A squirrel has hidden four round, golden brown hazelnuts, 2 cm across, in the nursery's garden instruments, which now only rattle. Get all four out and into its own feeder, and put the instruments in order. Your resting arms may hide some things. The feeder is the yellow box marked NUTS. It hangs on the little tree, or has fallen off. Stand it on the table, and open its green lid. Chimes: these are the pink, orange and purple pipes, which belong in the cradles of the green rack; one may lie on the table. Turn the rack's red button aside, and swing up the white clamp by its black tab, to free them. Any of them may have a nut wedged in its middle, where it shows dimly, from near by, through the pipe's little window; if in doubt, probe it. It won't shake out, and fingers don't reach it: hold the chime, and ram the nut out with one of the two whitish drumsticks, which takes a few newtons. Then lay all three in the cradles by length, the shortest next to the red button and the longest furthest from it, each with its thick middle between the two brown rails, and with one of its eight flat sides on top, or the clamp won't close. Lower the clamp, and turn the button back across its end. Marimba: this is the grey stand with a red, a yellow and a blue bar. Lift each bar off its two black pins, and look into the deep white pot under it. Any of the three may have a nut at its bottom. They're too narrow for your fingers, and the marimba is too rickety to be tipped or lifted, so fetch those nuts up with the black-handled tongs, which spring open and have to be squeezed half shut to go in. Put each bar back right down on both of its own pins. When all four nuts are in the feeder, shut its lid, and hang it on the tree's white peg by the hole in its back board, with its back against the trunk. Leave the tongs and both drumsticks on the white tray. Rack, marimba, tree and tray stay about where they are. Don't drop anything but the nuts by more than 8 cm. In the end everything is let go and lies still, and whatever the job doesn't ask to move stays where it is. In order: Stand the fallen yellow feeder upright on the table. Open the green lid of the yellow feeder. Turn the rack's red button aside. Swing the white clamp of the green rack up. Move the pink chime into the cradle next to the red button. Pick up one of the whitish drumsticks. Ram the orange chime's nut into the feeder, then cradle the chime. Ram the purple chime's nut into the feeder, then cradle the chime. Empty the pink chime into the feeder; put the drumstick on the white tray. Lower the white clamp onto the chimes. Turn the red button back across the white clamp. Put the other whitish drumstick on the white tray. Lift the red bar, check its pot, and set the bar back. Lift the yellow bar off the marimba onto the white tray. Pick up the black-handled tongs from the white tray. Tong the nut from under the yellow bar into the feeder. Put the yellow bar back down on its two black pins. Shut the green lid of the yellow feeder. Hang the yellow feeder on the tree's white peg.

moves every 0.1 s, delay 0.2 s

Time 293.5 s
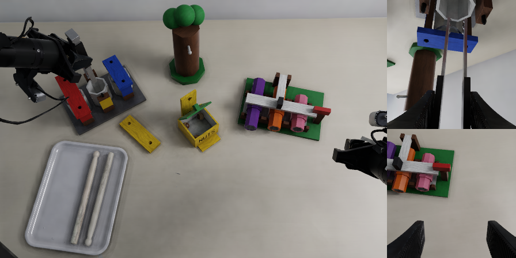C566 R582662314505578563599502489057 L436666370552571547432501574031

L501498500
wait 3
L502504500
L502510500498499500500
L502516500
L501522499497499500500
L500526500
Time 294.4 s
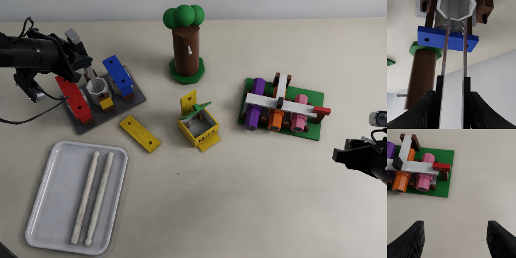C566 R582662314505578563599502489057 L436667370553571547432502573031

L500529501
L500529501
L500529501
L500521501500500501505
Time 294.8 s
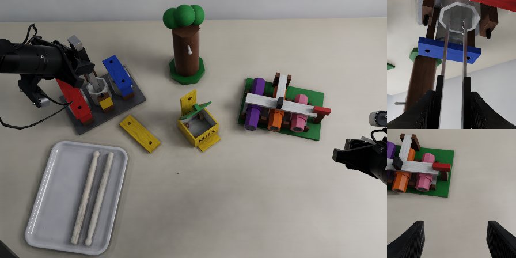C566 R582662314505578563599502489057 L436674369553572546431505572031

L500514501500500501505
L500509501
L501508500
L501508499
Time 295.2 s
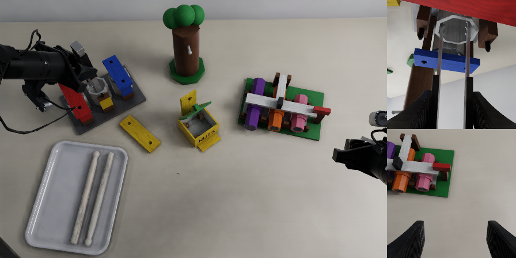C566 R582662314505578563599502489057 L436676370553571546431503573036

L501508499
L501510499
L501512500
L501513500
